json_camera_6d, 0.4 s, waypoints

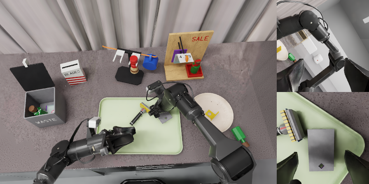R 105 69 846, -9 29 95, 85 -48 23, 77. L -23 136 600, 96 -28 -8, -5 12 -99, 69. Camera 848, -2 -46 -89
{"right": {"position": [0.105, 0.069, 0.846], "rotation": [-0.519, -0.829, 0.208, 0.850, -0.475, 0.227], "gripper": 0.077}, "left": {"position": [-0.023, 0.136, 0.600], "rotation": [-0.288, -0.952, -0.103, -0.050, 0.122, -0.991], "gripper": 0.069}}

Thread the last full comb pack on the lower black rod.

{"right": {"position": [0.101, 0.083, 0.887], "rotation": [-0.524, -0.815, 0.247, 0.849, -0.476, 0.229], "gripper": 0.079}, "left": {"position": [-0.023, 0.136, 0.600], "rotation": [-0.287, -0.952, -0.104, -0.049, 0.123, -0.991], "gripper": 0.070}}
